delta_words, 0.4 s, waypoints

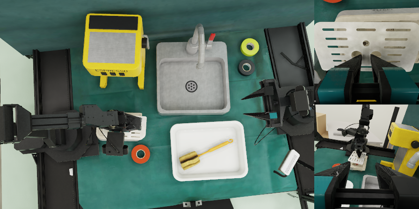R 282 915 162, -99 -2 -12, -12 -11 99, 42. L -126 1122 127, 7 100 2, -100 7 5, 13. Camera 1218, 0 98 18, 100 0 0

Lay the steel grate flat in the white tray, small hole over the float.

R right 0 tipaway 0 open 1 L left 26 down 9 away 24 tipnear 1 ccw 1 tipleft 3 close 13
